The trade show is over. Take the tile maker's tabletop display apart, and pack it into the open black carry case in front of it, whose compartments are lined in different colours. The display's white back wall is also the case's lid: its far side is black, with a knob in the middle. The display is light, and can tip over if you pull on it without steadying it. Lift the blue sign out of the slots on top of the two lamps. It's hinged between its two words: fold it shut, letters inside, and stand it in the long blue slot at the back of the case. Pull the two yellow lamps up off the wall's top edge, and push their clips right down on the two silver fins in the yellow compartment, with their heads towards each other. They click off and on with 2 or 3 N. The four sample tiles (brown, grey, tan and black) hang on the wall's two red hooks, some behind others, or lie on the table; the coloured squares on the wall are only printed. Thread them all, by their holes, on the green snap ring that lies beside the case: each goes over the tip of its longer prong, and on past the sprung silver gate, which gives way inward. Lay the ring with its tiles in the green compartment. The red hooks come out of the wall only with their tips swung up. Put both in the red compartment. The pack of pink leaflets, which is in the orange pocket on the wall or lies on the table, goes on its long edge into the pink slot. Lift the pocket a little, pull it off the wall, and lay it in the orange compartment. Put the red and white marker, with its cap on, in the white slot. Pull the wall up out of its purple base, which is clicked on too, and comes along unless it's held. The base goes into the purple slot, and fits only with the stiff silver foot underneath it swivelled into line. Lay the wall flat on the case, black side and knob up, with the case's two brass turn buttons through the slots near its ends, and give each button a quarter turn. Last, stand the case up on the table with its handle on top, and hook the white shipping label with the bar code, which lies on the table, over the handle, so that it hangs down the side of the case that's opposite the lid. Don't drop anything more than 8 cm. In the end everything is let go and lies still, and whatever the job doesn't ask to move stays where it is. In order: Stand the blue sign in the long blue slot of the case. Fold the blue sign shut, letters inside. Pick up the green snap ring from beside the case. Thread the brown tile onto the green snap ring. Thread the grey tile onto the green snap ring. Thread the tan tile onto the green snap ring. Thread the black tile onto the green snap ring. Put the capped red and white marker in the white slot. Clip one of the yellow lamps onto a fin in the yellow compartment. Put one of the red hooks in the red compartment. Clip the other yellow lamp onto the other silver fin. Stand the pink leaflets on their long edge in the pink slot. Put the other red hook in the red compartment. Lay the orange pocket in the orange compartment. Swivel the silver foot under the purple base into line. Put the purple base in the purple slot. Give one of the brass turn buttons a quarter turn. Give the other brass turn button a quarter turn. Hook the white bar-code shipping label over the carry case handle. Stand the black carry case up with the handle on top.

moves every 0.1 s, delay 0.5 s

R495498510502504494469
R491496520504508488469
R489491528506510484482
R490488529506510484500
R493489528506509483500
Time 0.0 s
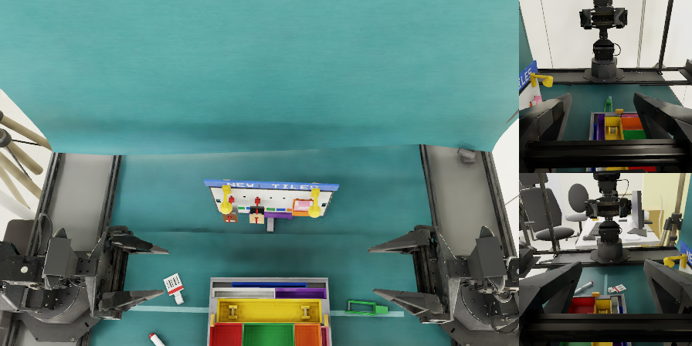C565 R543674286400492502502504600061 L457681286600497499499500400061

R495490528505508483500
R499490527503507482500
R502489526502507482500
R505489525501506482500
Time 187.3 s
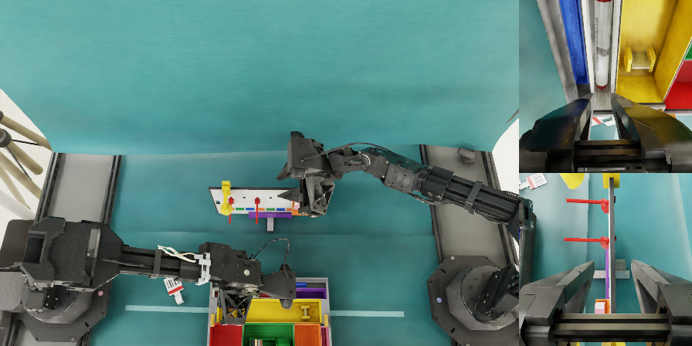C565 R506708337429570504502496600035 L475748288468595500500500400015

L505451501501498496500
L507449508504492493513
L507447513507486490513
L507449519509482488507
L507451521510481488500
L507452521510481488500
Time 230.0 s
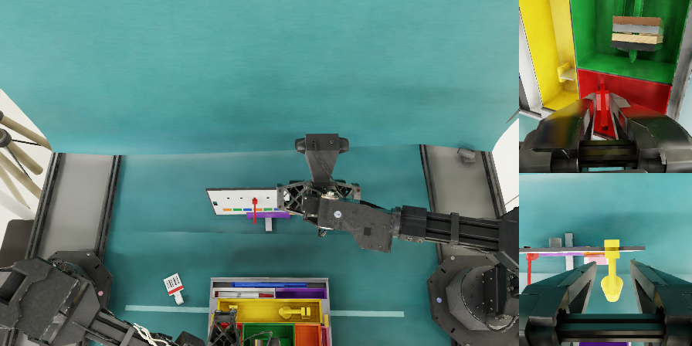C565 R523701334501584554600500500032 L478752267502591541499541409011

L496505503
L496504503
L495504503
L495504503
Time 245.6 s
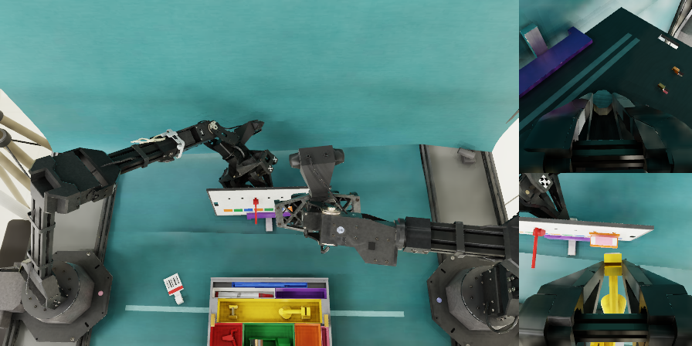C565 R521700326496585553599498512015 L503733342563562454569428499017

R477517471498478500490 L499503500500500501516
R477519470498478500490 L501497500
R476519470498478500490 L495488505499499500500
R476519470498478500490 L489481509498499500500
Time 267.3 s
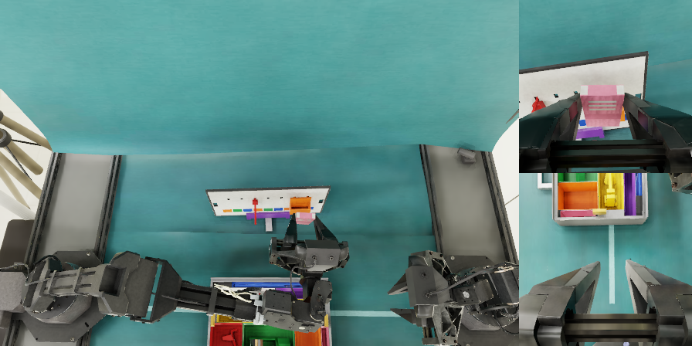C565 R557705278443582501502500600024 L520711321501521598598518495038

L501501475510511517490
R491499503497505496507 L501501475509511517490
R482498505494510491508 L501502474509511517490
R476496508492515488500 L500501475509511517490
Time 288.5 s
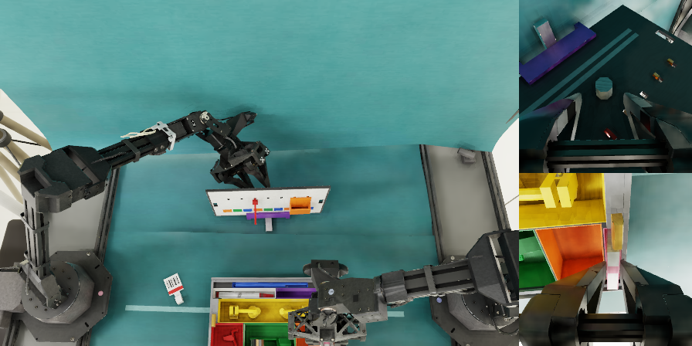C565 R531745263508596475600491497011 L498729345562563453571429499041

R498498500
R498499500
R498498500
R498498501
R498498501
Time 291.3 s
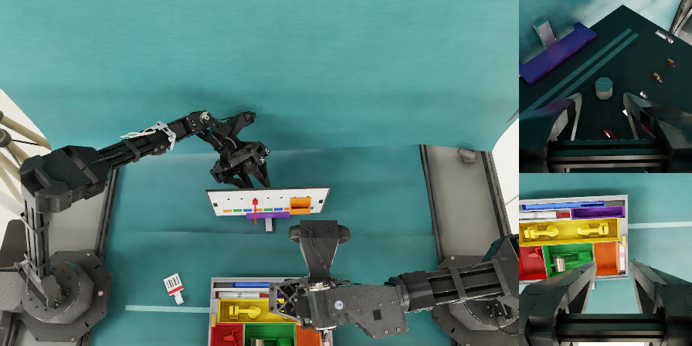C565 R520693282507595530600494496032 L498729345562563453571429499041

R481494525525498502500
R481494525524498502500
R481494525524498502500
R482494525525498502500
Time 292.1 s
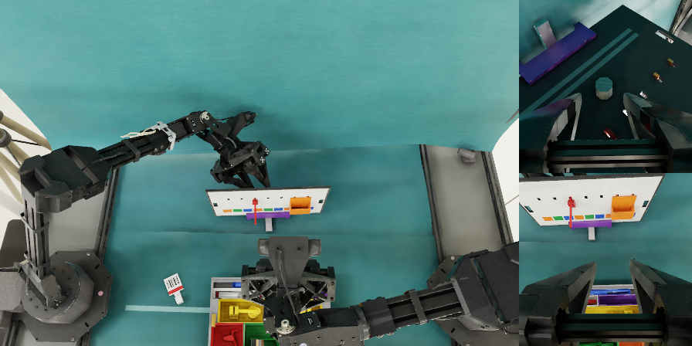C565 R508692300504564577600498497032 L498729345562563453571429499041

R483510528525499501500
R486520525522499500500
R489528521518499500500
R491531517515499499500
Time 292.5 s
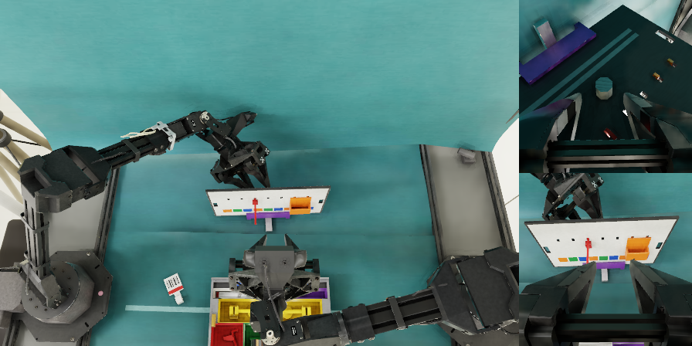C565 R501692307500540592600500499032 L498729345562563453571429499041

R493532513511499499500
R495534510509499500500
R496536509508500500500
R498525508506500500500
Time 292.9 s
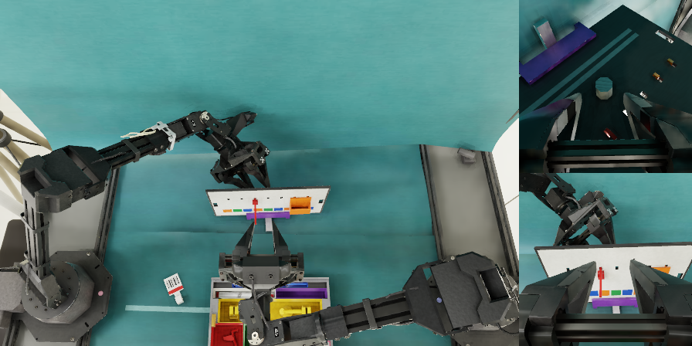C565 R496700315499516599600501500032 L498729345562563453571429499041

R498524509506500500500
R498525511506500500500
R497526512506500500500
R498521511505500500500
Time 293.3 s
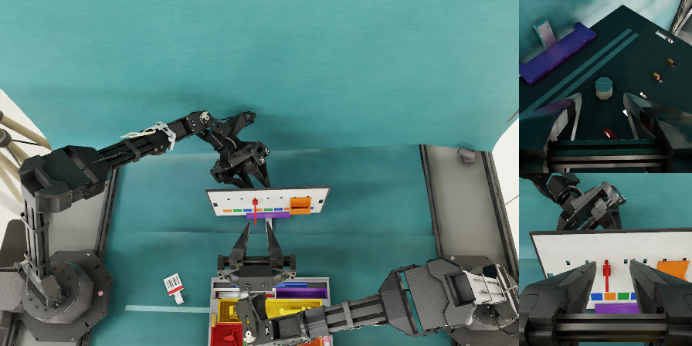C565 R494713318498505600600501502032 L498729345562563453571429499041

R498510507504500501500
R498500510
R498495513
R498494515
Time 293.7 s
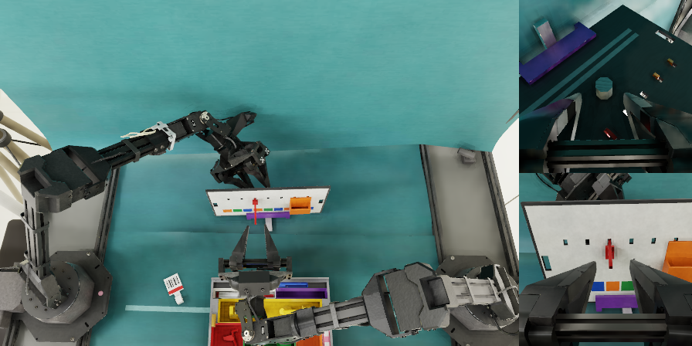C565 R493724320498500600600500502032 L498729345562563453571429499041

R499494515
R498495512
R499495511
R499495511
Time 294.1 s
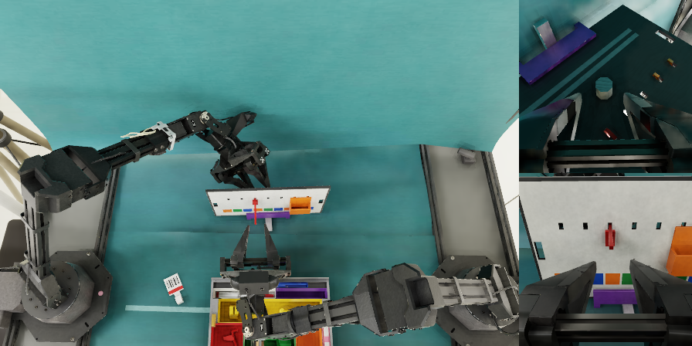C565 R493728323498498600600500502032 L498729345562563453571429499041

R499495511
R500495508
R500495505
R500495502
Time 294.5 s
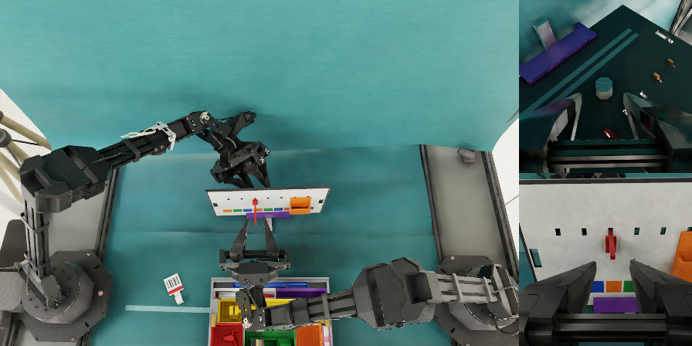C565 R493728327498498600600500502032 L498729345562563453571429499041

R500495502
R500495502
R500495502
R500495502
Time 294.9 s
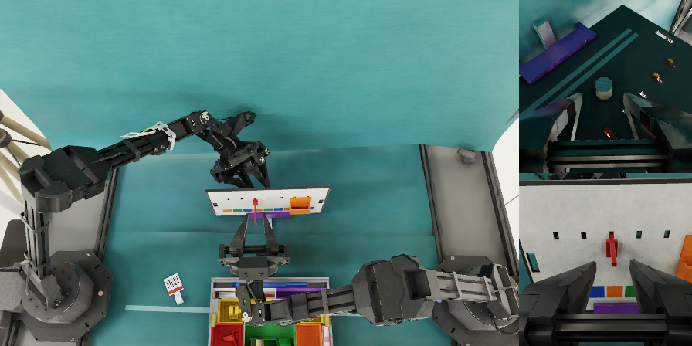C565 R492728329498498600600501502032 L498729345562563453571429499041

R500496502
R501496502
R500497500
R500497500
R500497499
R500497500
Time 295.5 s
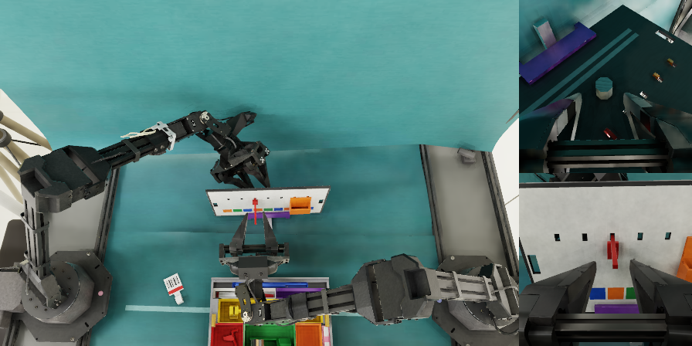C565 R492728329498497600600501502032 L498729345562563453571429499041

R500498499
R500498499
hold
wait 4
L505503497500499500493
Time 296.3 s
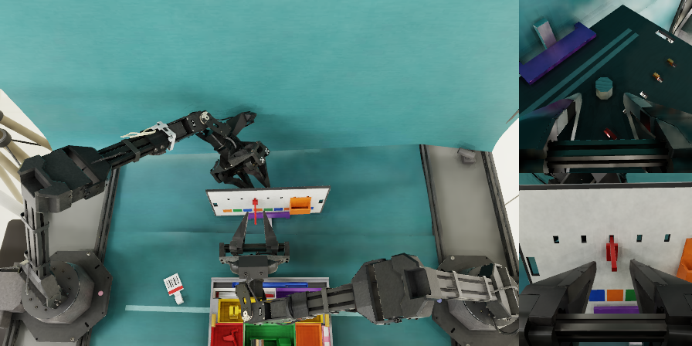C565 R492727330498497600600501502032 L498729345562563453571429499041

L508507494500499500493
L509508491
L508509490
L506508492
L504507495
L503505495
L503505496
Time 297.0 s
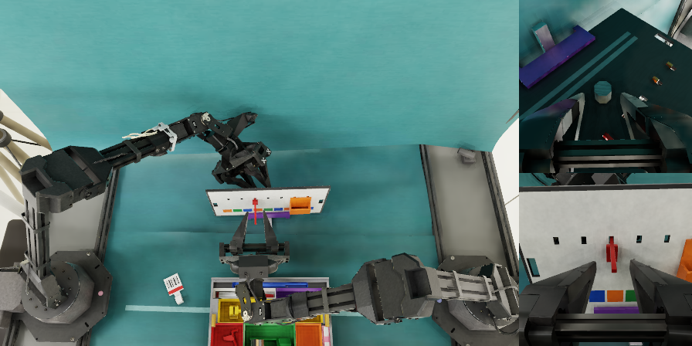C565 R492727330498497600600501502032 L500731344563563455571429499034

L503504496
L502504496
L501502497
L501502498
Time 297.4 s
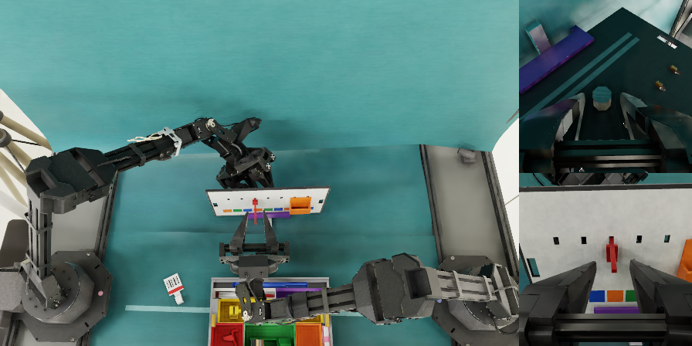C565 R492727330498497600600501502032 L501732343563563454571429499034

L500502498
L500502498
L500502498
L500501498
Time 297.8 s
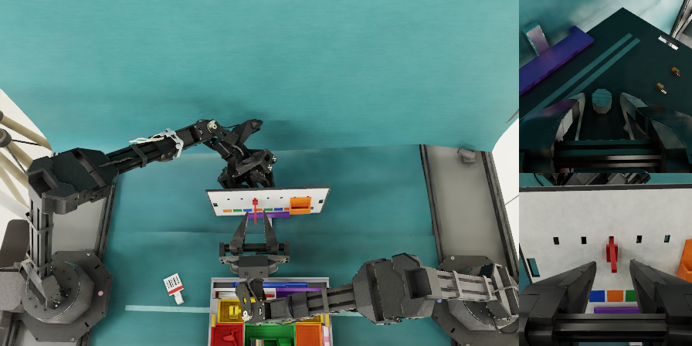C565 R492727330498497600600501502032 L502733342563563454571429499034

L500501499500500501466
L500500500500500500466
L500500500500500500480
L500500500500500500484
L500500500500500500484
L500500501500500500484
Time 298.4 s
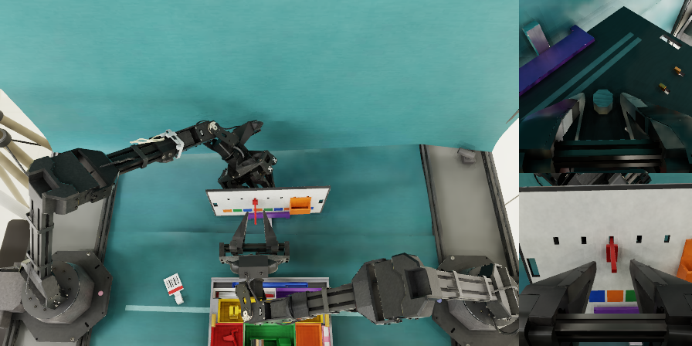C565 R492727330498497600600501502032 L502733341562563454571429499021

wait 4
L500503501
L500505501
L500505500
L500504501
L500505500
L499505500
L500504500
L499504500
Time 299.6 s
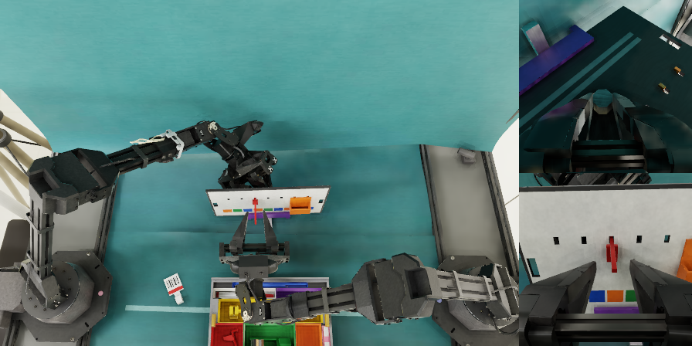C565 R492727330498497600600501502032 L502733341563563454571429500017

L499504500
L499504500
L499504500
L499505500
L499504500
L499504500
L499504500
L499504500
R500499503500500500491 L499504500
R500499506500500500491 L499504500
R500500508500500499495 L499505500
R501499511 L499505500
R501499512 L499504500
R501499513 L499504500
R501499512 L499504500
R501499511 L499504500
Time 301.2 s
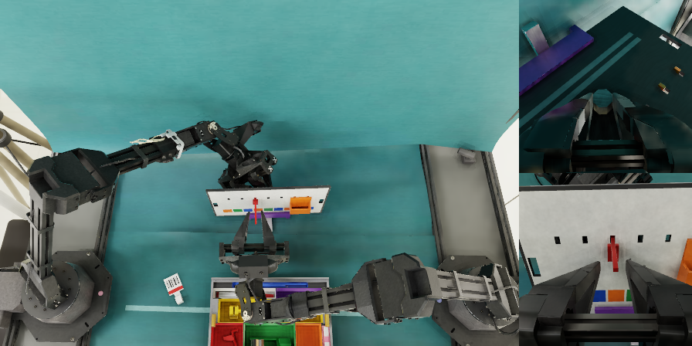C565 R492727330498497600600501502024 L502733341563563454570429500017

R501499509 L499504500
R501498509 L499505500
R501499507 L499505500
R501499506 L499504500
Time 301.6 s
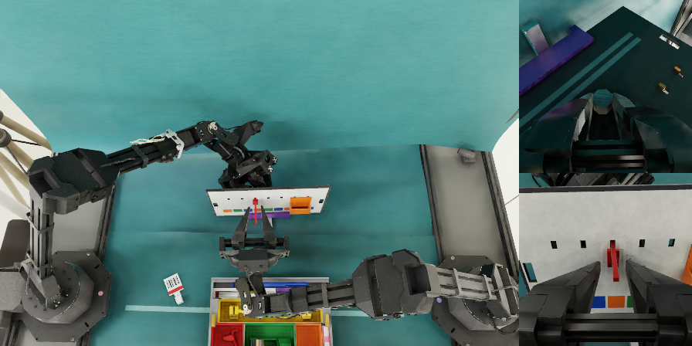C565 R492727333498497600600501502024 L502733341563563454570429500017

R501499505 L499504500
R501499504 L499504500
R500499503 L499504500
R501499503 L499504500
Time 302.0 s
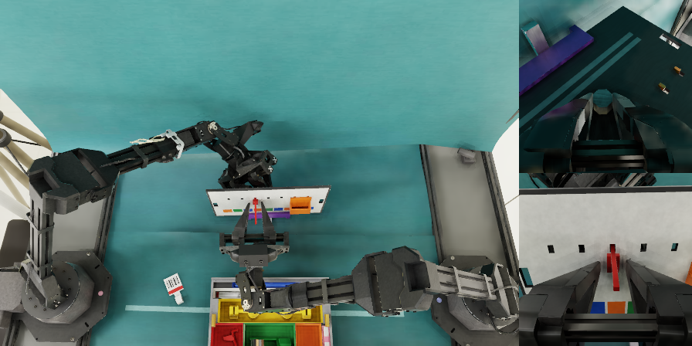C565 R492727335498497600600501502024 L502733341563563454570429500017

R501499502 L499505500
R501499502 L499504500
R500499501501500500476 L499504500
R500500500501500500476 L499504500
R500501500500500499489 L499504500
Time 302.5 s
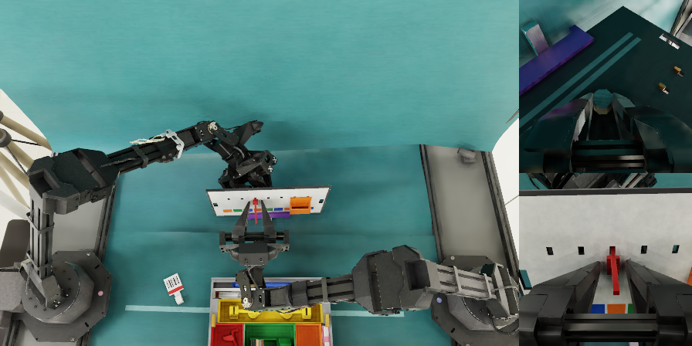C565 R492727336498497600600501502024 L502733341563563454570429500017

R500502500500500499490 L499504500
R501502500500500500490 L499504500
L499504500
L499504500
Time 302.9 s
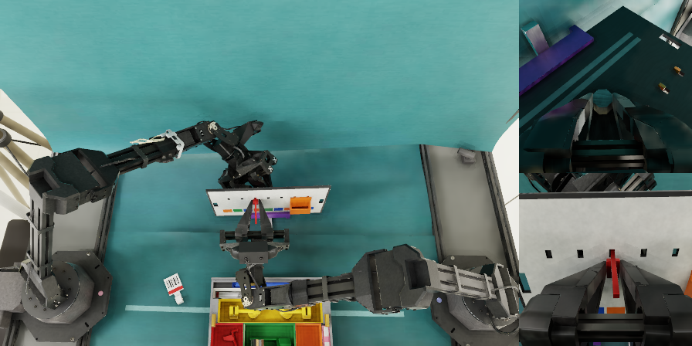C565 R492726337498496600600501502011 L502733341563563454570429500017

L499504500
L499504500
R500499499 L499504500
R500497497 L499504500
R500498497 L499504500
R500498497 L499504500
R500496496494500500490 L499504500
R500496495487500499490 L499504500
R500496494483500499490 L499504500
R500495494482500500490 L499504500
R499495494482500500490 L499504500
R499496494482500500490 L499504500
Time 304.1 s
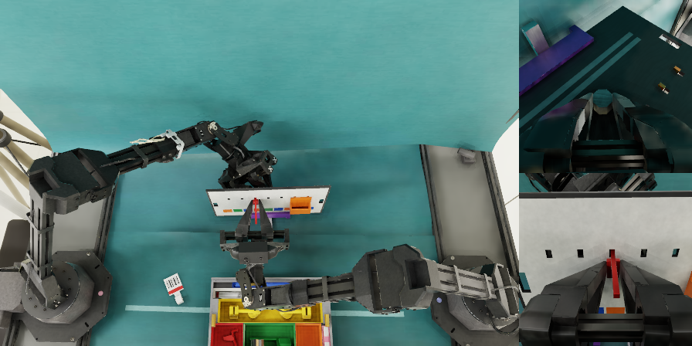C565 R492726336498498600600500502011 L502733341563562454570429500017

R499496495482500500490 L498504500
R498495496481500501490 L498504500
R498495496481500501490 L498504500
R498495497481500501490 L498504500
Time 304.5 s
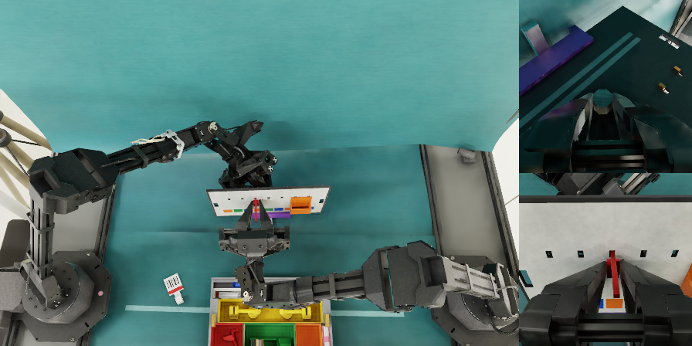C565 R493726335499519598600499502011 L503733341563562454570429500017

R498495498482500501490 L498504500
R497495497482501502490 L498504500
R497495497481501502490 L498504500
R498495498481501501490 L498504500
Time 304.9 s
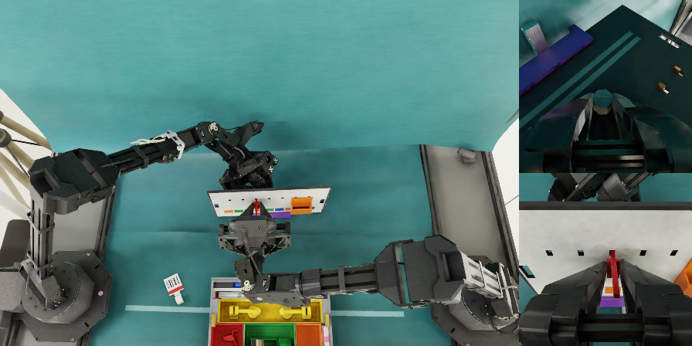C565 R493725334499540592600497502011 L503733341563562454570429500017

R498495498481501501490 L498504500
R498495498481501501490 L498504500
R497495498481500501490 L498504500
R497495498482500501490 L498504500
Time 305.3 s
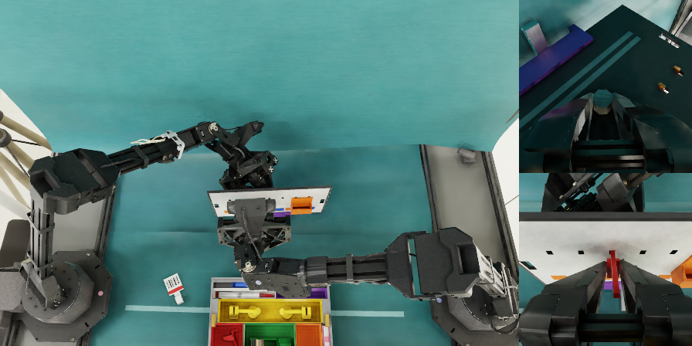C565 R493725334500559581600497502011 L503733341563562454570429500017

R497498497484501501490 L498504500
R497500495485501502490 L498504500
R497501493490500501490 L498504500
R497504491494500501490 L498504500
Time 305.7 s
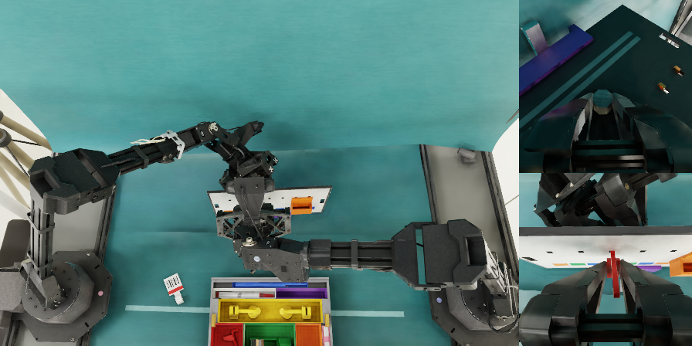C565 R493724334501575566600496503011 L503733341563562454570429500017

R498505488496500500490 L498504500
R498506488496500500490 L497504501
R498507487 L497504501
R498507485 L498504500
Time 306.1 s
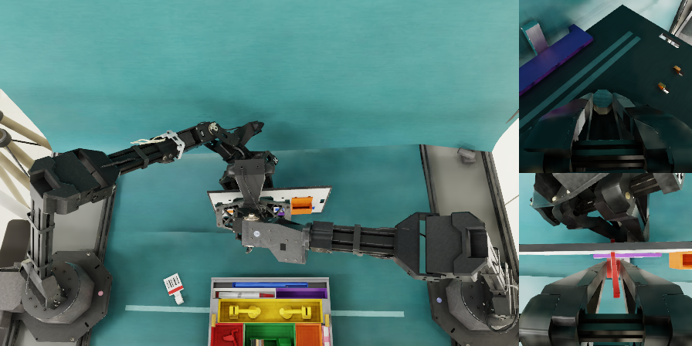C565 R493724334501585553600498502011 L503733341563562454570429500017

R498508483 L498504500
R498508484 L497504501
R498506486 L498504500
R497503490 L498504500
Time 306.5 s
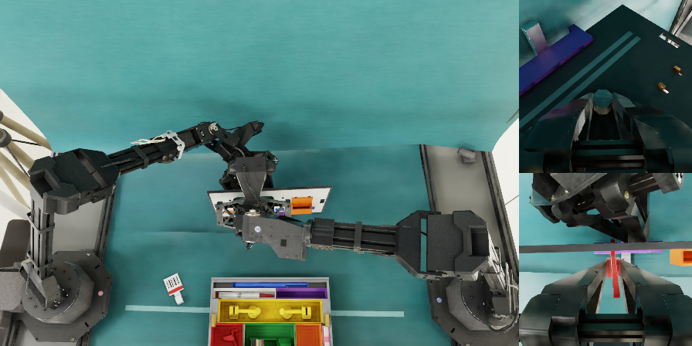C565 R493724333500586551600498502011 L503733341563562454570429500017

R496501493 L498504500
R496501494 L498504500
R496501494 L497504501
R496501494 L498504500
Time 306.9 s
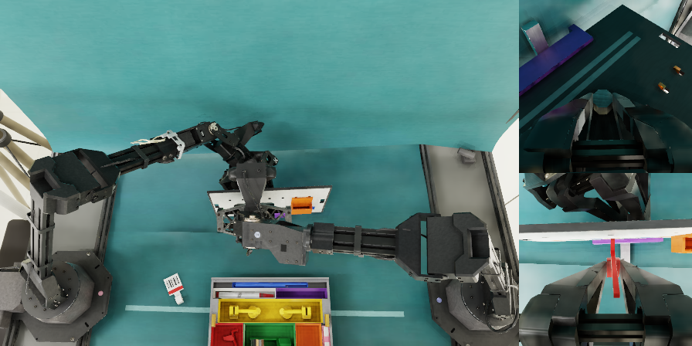C565 R494726329502587550600498501011 L503733341564562454570429500017

R496501494 L498504500
R497501495 L498504500
R497501498 L497504501
R498501499 L498504500
L498504500
L498503500
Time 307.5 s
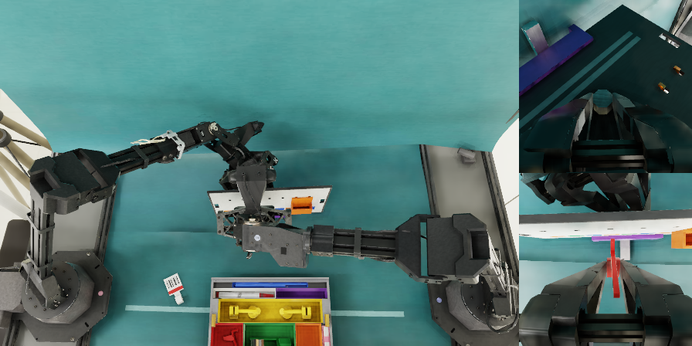C565 R493726328501587550600498502011 L503733341564562454570429500017

L497504501
L498504500
L498504500
L497504501
L498504500
L497503501
L498504500
